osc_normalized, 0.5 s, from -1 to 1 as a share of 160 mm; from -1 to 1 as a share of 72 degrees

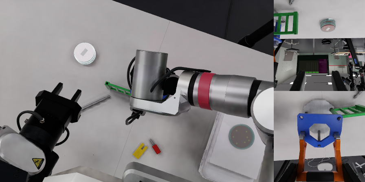R 356 31 190, 27 -2 -96, 11 99 1, 74. L 232 240 204, 83 -2 -56, 2 100 -1, 42. Camera 165 19 1067, 15 5 -99, 33 -94 0

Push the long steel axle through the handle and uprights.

[0.003, -0.005, -0.019, 0.000, 0.002, -0.025, 0.23, 0.000, 0.000, 0.000, 0.000, 0.000, 0.000, 0.04]
